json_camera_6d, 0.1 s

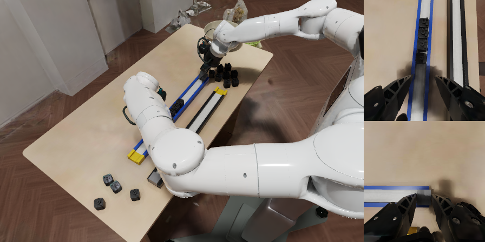R 103 -230 1153, -31 42 85, 54 -66 52, 33. L -87 10 925, 15 38 91, 88 37 -30, 51. Camera 799, 0 -62 -78
{"right": {"position": [0.103, -0.230, 1.153], "rotation": [-0.784, -0.621, 0.020, 0.537, -0.661, 0.524], "gripper": 0.033}, "left": {"position": [-0.087, 0.010, 0.925], "rotation": [0.450, -0.848, 0.278, 0.880, 0.367, -0.302], "gripper": 0.051}}

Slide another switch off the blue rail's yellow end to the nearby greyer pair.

{"right": {"position": [0.103, -0.230, 1.153], "rotation": [-0.783, -0.622, 0.021, 0.538, -0.660, 0.524], "gripper": 0.019}, "left": {"position": [-0.086, 0.001, 0.930], "rotation": [0.473, -0.837, 0.274, 0.867, 0.389, -0.310], "gripper": 0.051}}
